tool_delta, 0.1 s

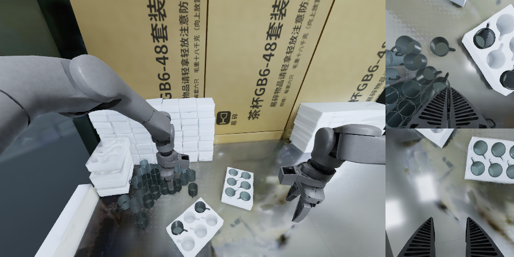R 387 595 335, 0 100 1, 22 -1 98, 74. L -110 676 489, 0 100 0, 11 0 -99, 2. Base. Camera 778, 0 55 84, 100 0 0

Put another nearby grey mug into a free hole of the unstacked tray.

R500500500500500500499 L500499488500500500498
